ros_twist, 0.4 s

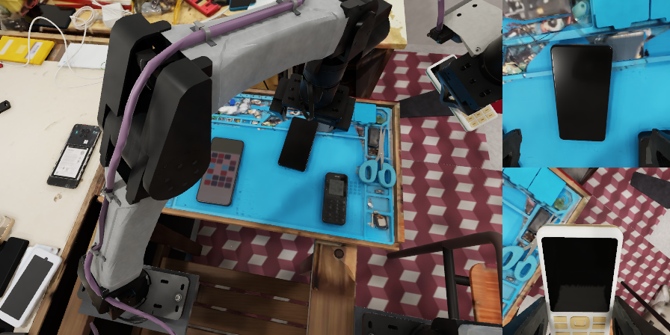R 357 -236 215, 32 -6 -94, 54 -80 24, 43. L 356 -23 93, 4 6 -100, -16 -99 -6, 89. Camera 51 -2 560, 37 14 -92, 17 -98 -8

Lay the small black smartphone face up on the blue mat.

right_twist: {linear: {x: 0.000, y: 0.000, z: 0.000}, angular: {x: 0.00, y: 0.00, z: 0.00}}
right_gripper: {position: 0.030}
left_twist: {linear: {x: -0.005, y: 0.015, z: -0.084}, angular: {x: -0.09, y: 0.01, z: -0.01}}
left_gripper: {position: 0.090}
